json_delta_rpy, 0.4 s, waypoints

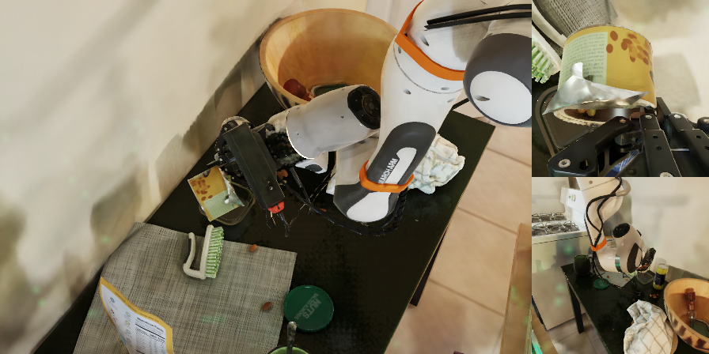R 681 -95 130, 74 5 -68, 64 -39 67, 8. Camera 319 578 1049, 23 -58 -78, -93 -37 0

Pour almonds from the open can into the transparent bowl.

{"arm": {"position": {"x": 6.7, "y": -1.5, "z": -0.2}, "rotation": {"roll": 2.8, "pitch": -3.6, "yaw": 0.5}, "grip": 0.00}}
